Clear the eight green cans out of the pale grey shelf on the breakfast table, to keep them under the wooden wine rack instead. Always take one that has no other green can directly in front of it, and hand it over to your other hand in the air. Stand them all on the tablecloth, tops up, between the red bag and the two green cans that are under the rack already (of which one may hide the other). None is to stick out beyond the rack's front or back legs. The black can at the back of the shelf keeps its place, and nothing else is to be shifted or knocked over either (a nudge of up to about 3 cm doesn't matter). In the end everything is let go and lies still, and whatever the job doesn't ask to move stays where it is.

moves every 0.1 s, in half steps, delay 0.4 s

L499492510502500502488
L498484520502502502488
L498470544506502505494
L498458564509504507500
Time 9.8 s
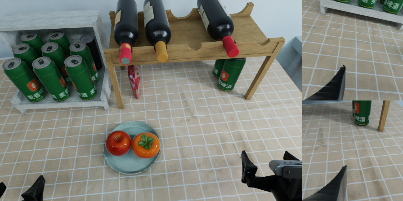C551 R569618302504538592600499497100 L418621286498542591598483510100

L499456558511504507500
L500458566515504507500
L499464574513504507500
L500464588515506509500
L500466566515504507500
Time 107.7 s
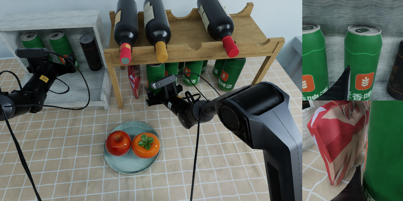C551 R498637380452531582586500550066 L418602388504512599600497496089

R500502498 L485500513500494502500
R502512496498504500500 L483500512
R504512498 L487498509
R506510501 L491496505
R506508503 L496496504
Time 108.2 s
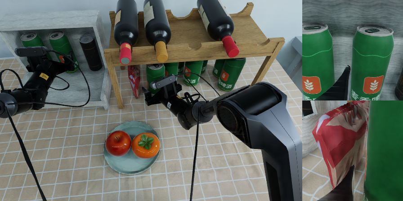C551 R497635380451527583586500551081 L415603390500512599600497500089

R506508503 L498496502
R506508503 L498496502
R506508503
R506508503
R506508503
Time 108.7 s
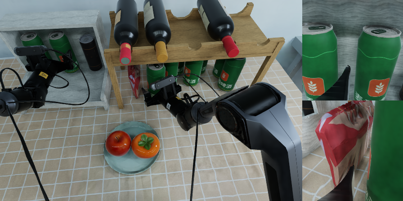C551 R497636379452527583587500550081 L413603392498512599600497502089

R506508503
R506508503
R504506500
hold
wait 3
R507496491 L499502510
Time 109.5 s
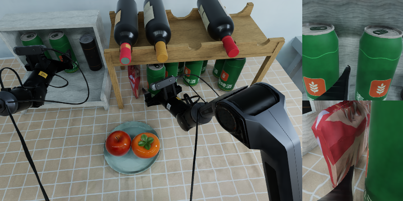C551 R497637379453528584587500549081 L413603392498512599600497503089

R512492479 L500504520
R524482458 L500512544
R531472447 L499522556498498500500
R526470454 L499522550
R522468460506494503500 L502520542
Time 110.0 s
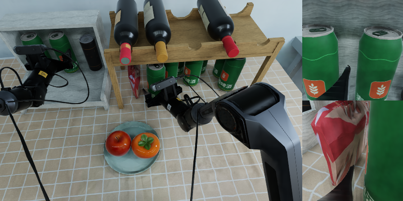C551 R498638378453529583587500549081 L413603393498512599600498502089

R517466467504490500500 L501516536
R513466469504488500500 L501514532
R510470475502490502500 L502514526496500498500
R510474479502492502500 L502512522
R505480486502494502500 L503508512
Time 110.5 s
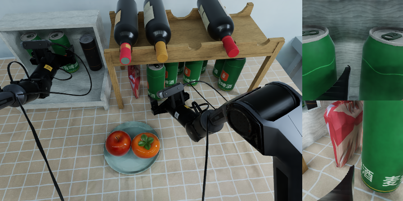C551 R504635369452529583587500550081 L412606402497512599600499503089

R501480490502492502500 L503508510
R501480490502492502500 L505506509
R499478488502492502500 L505508511
R499478486502490502500 L505508511
R499478488500490502500 L505508511
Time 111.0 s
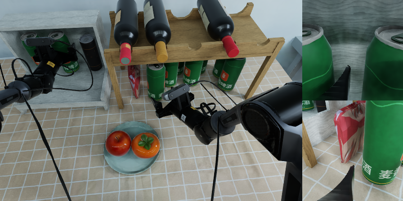C551 R506631364448529580584499554081 L412607407497513599600499503089

R501484492500494502500 L505506509500500498462
R500488496 L504506504500500498462
R500496498 L504504502500500498476
R500496498 L504504500498500498487
R500496498 L504504500498500496487
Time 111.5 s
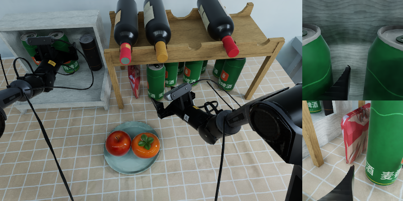C551 R506628362444528578581500559081 L412608409497513599600499503082

R500496498 L504504500500500496487
R500496498 L504504500
R500496498 L504506500
L504504500
L504504500
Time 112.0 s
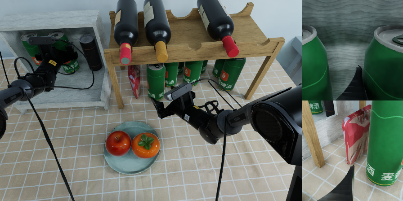C551 R506628361443528578581500559081 L412608410497513599600500503064

L504504500
L504504500
L504504500
L504504500
L502504500
hold
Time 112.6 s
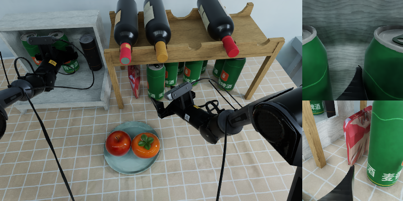C551 R506627361443528577580500559081 L412608410497513599600500503064

hold
L500504500
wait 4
L500504500
hold
R500496500500498500517 L502472502506500501490
R500492498500498500517 L502442504514500501490
R498490496502496500510 L501416508522500500490
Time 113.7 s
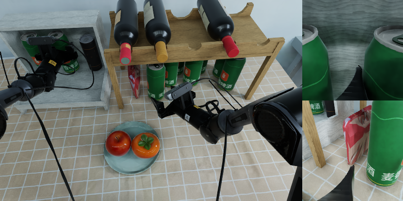C551 R506627361443528577581500559081 L412608410497512599600499503064

R498492496 L501408508524500500490
R497490490500494500500 L504382500526502502490
R495484485500490500500 L505354492530502505490
R495484487500490500500 L505348490530502505490
R497492492500494500500 L505352492529502507490
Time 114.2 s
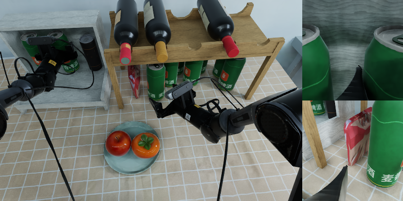C551 R506626361442528577580500560098 L412608410497512599600498503064

R491488485498490500500 L517358465529508507490
R486478477498486500500 L532366441525514508490
R486478479498486498500 L532372443525514508490
R482480476500486498500 L540378439527516509490
R480482474500486498500 L548384434528520507490
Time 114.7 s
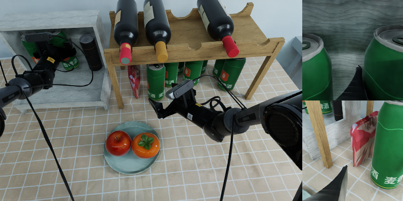C551 R505623359438527574577500564098 L412604410497511599600495504064

R475480471500484500500 L559390425528524507490
R478486476498488500500 L554392441528522507490
R474486475498488500500 L558390441528522507490
R470486473500486500500 L560390435528524505490
R465482469500484500500 L565388428528526505490
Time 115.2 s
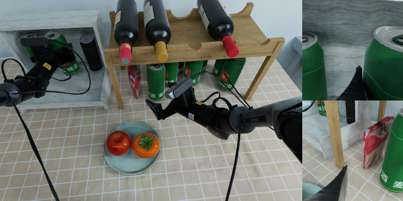C551 R502618354431527567570500571098 L417601398505513599600494495064

R470484475500488500500 L556392441528522505490
R468484475500488500500 L558394441526522504490
R466484473500488500500 L560396435526524504490
R463480470502486500500 L565396428526526502490
R468482477502488500500 L556400441526524502490
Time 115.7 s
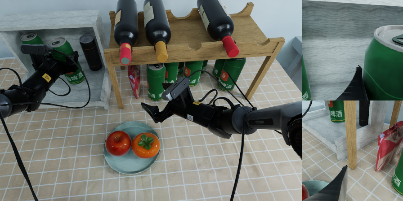C551 R498615349426528561564501577098 L427599385518514597598494482064

R468480479502488502500 L558402441526524502490
R466478477502488502500 L562406436526524502490
R460474474502486502500 L569408426524526502490
R468478479502490502500 L560410439524524502490
R468478481502490502500 L560412441524524500490
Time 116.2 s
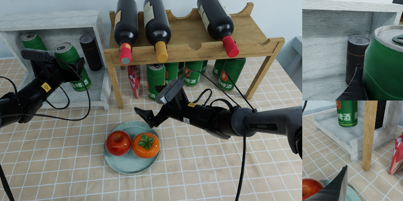C551 R493613344422529555558501582098 L436596373531514594595494470064

R468478481504490502500 L562416438524524500490
R464476477504488500500 L569418428524526500490
R470480481504490500500 L558420439524522500490
R471480483502490500500 L562420442524524498490
R473480485502490502500 L566422440522524498490
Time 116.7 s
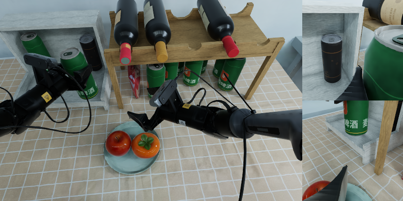C551 R488610339418528549552502585098 L446593362542514590591493458064

R471480483502490502500 L575422433522528498490
R475482486502492502500 L562424444522524498490
R477484488502494502500 L565426448522524498490
R479484490502494502500 L573426451522524496490
R479484490502494502500 L583426446522528496490
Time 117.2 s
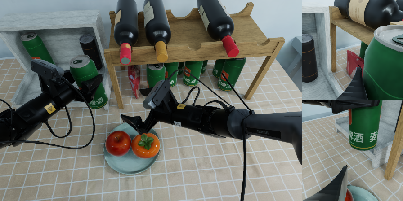C551 R483608335415528544546501589098 L458591351554514583584493447064

R481484492502494502500 L568428456522522496490
R483486492 L570430462520524496490
R484486495 L576428465520524496490
R486486497504496500500 L581426468521526494490
R488488499 L573430475521524494490
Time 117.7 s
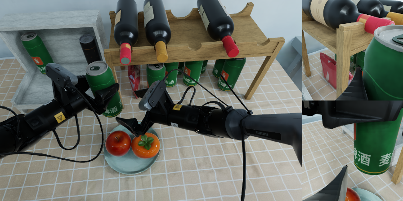C551 R480607332413528541543502590098 L471589342566513574575493434064

R490488499 L560438480519520494490
R492490499502498502460 L538440485519514494490
R492490501502500502460 L521438490519510494490
R492490501502500502465 L511436493519506494490
R490490499502498502483 L509436495521506494490
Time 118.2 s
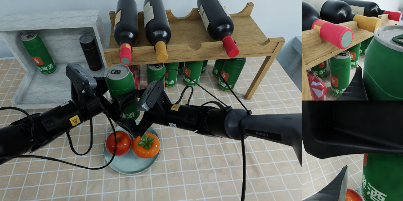C551 R479606331412528539541501591098 L485588336576512564565493424064

R488488497502498502485 L508436497521504494490
R488490497502498502485 L508436497521504494490
R488490497504498502485 L508436497521504494490
R506472503505502507490 L493460485516504498536
R523456508507506511490 L480486474512504503536
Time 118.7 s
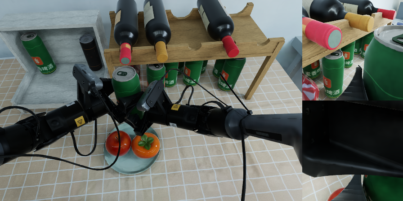C551 R479606332413528540542501591065 L488588335578513562563493422064

R533442511509510515490 L471516467505502509525
R548434523512516519490 L448542479499494514506
R560440528514520519490 L430542493499488514500
R569452533512526517490 L415530504501482510500
R550452527512520517490 L433522504501486508500
R548456529514520517490 L436524514501484508500
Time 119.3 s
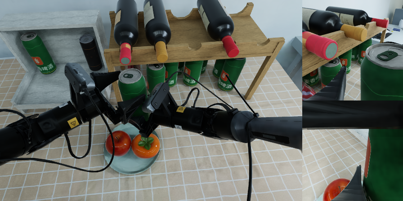C551 R484608332415532543546502589065 L486584332579508561561494421098

R551462531516522518490 L431524526501480510500
R563468536518526518490 L420526537501476510500
R547462531518522518490 L435526530499480508500
R545470534518522518490 L435528534497478508500
R543482538519524516490 L432534540495476508500
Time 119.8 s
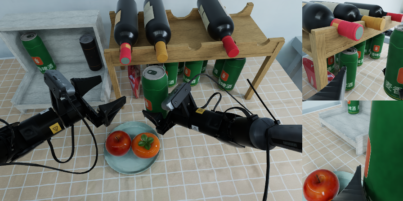C551 R498610336424532556560502580065 L473587334573509568569495428098

R550494545519528514490 L423538549495472508500
R540488540519524514490 L436534540495476508500
R541486550519524512490 L434530542497474508490
R545484560521524512490 L429528546497474508490
R550490569521528512490 L421532553497470508494
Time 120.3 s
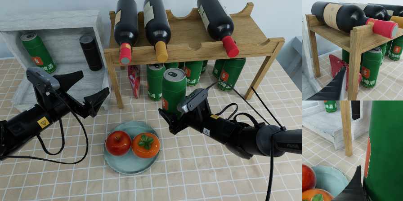C551 R511616340434531569572502569065 L460589341562509578578496438098

R541482560521524510490 L434530542495476508500
R540474566521524510490 L434530542495476508500
R543468576523526508490 L429532546493474507500
R548468587523528508490 L421534553493470507500
R539462576523524508490 L434534542493474507500
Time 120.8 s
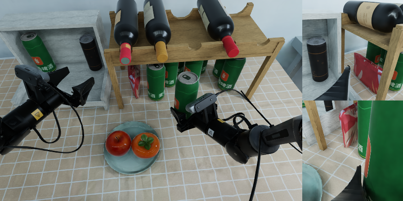C551 R521625347447532579583502555065 L447591350549508587587496452089

R541454578523524508490 L432532540493474507500
R542446586526524506490 L430534544493474507500
R549442595526526506490 L421534549493472507500
R541444580522522506490 L434534538491476507500
R541446580520522504490 L432534538491476507500
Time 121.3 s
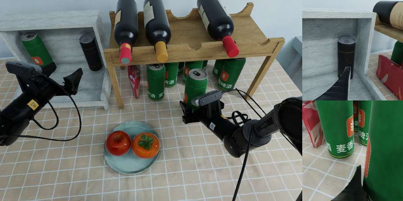C551 R530631358461533586591502541065 L436592360534508594594496466089

R542444584522524504490 L428534543491474507500
R547442593522526502490 L419534549491470507500
R541442578522522504490 L436534536491476507500
R534444565522518504490 L436534536491476505500
R527446559522514502490 L432534540489476505500
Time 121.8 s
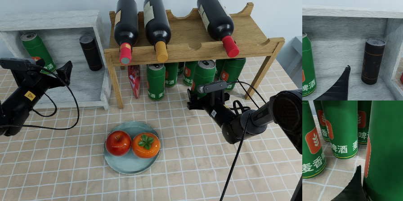C551 R539630370474530592596501527065 L423594369519508598598496481089

R524446561522514502490 L421534547489472505500
R519444552522512502490 L435534534489478505500
R513468533518508502490 L441534531489478505500
R508488521514504501490 L445534529489480505500
R505500515512502501490 L447532529489482505500
